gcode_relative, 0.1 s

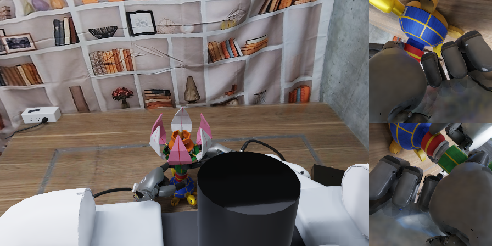R 505 3 127, -17 92 -36, -96 -7 27, 64, tips -40 -136 230, -36 -209 230, -7 -148 128, 12 -151 122, 32 -151 116. L 499 12 69, 33 -80 -50, 93 37 1, 39, tips -44 145 232, -45 195 233, -12 147 136, 10 150 133, 29 151 125. Camera -204 71 813, 80 -8 -59, -10 -99 0

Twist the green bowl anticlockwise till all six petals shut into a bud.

T1 G91 G1 X-0.2 Y0.0 Z1.2 A-0.1 B-0.1 C-3.8 S66.2
T2 G91 G1 X0.0 Y0.0 Z0.0 A0.0 B0.0 C0.0 S0.0
